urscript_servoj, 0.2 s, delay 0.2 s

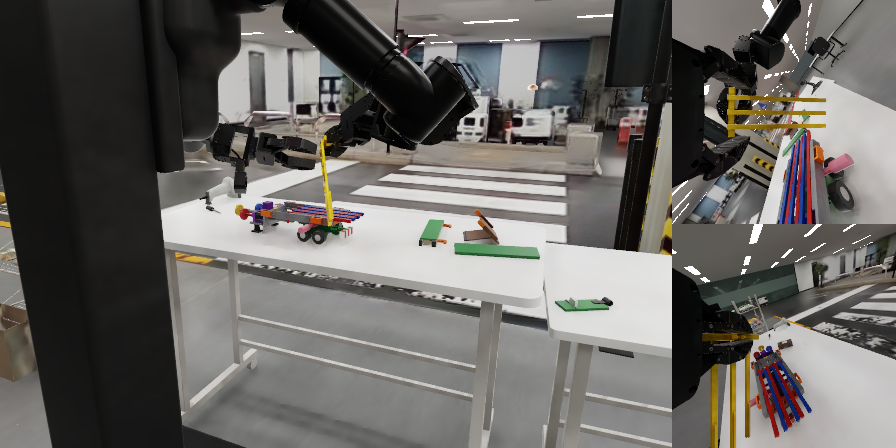R joints -11 -50 20 -107 -154 29 -38, 453 -107 260, 40 78 -48, -43 -30 -85, 12. L joints -35 43 -69 -106 -105 -4 7, 415 -93 239, 37 -91 -17, 75 40 -53, 89. Camera -728 -628 412, 89 37 -27, 39 -92 0
servoj([-0.1913, -0.8673, 0.3541, -1.8682, -2.6892, 0.5060, -0.6719]) # right
rq_move(225) # right
servoj([-0.6088, 0.7487, -1.2016, -1.8529, -1.8363, -0.0729, 0.1276]) # left
rq_move(33) # left

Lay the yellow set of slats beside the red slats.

rq_move(255) # right
servoj([-0.6209, 0.7072, -1.2054, -1.8208, -1.8395, -0.0797, 0.1189]) # left
rq_move(32) # left
